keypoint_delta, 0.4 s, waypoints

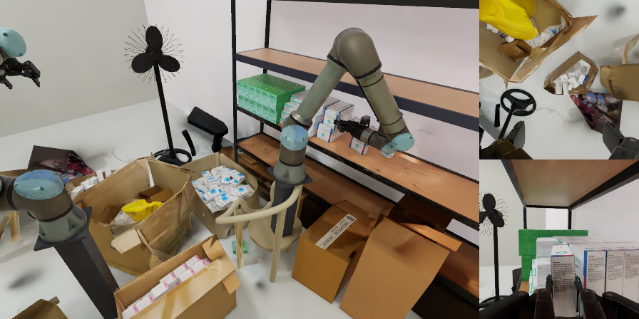R 535 597 1220, -50 2 87, 87 0 50, 24. L -833 312 950, -14 88 46, -95 2 -32, 87. Camera 1399, 0 57 82, 100 0 0

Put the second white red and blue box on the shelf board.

R493500494491500494512500505
